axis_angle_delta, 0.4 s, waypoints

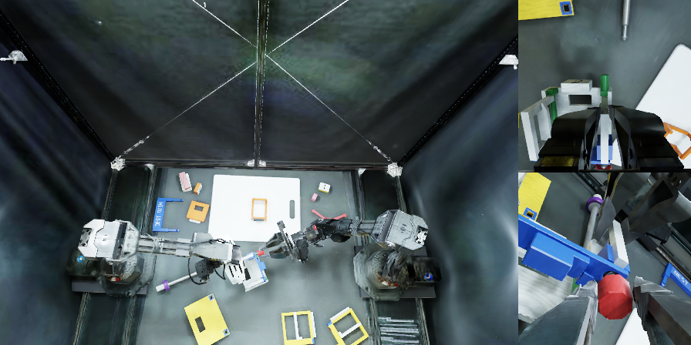R 39 -28 144, -39 91 -16, 70 40 59, 20. L 6 61 126, 4 -6 -100, 92 40 1, 9. Camera -177 10 1254, 42 -2 -91, 2 -100 3

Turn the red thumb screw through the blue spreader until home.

right position: -0.5 -0.3 -0.4; rotation: 0.40 -0.90 0.16 48.0; gripper: 1.7
left position: -0.4 0.0 0.8; rotation: -0.93 0.15 -0.33 1.0; gripper: 0.0
